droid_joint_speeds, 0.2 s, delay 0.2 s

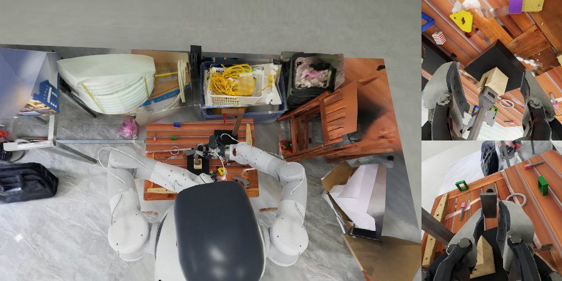R joints -32 -66 -24 -62 -22 -39 -31, 395 83 127, 5 100 -8, 94 -7 -33, 13. L joints 24 -68 17 -122 57 -22 -72, 238 6 134, 24 -17 -96, -71 64 -29, 63. Camera 73 3 1325, 30 1 -95, 4 -100 0

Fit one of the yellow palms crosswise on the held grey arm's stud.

[0.00, 0.00, 0.00, 0.00, 0.00, 0.00, 0.00, 1.00, 0.01, -0.64, 0.02, 0.63, -0.43, -0.20, 0.03, 0.49]
